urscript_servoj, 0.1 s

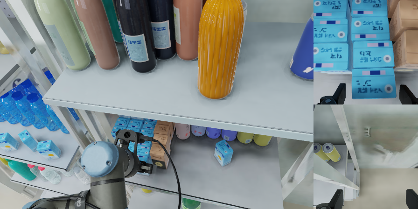R joints -74 -54 -112 -77 83 14, 377 -347 418, 48 -2 -88, -1 -100 2, 88. L joints -68 -75 -157 -17 82 20, 360 237 64, 40 -1 -92, -1 -100 1, 76. Camera 72 10 757, 61 26 -75, 25 -96 -12
servoj([-1.2886, -0.9509, -1.9545, -1.3465, 1.4426, 0.2447]) # right
rq_move(0) # right
servoj([-1.1933, -1.3016, -2.7428, -0.2990, 1.4389, 0.3521]) # left
rq_move(33) # left

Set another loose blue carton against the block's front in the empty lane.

servoj([-1.1501, -1.0601, -2.7373, -0.5502, 1.4227, 0.3922]) # left
rq_move(34) # left
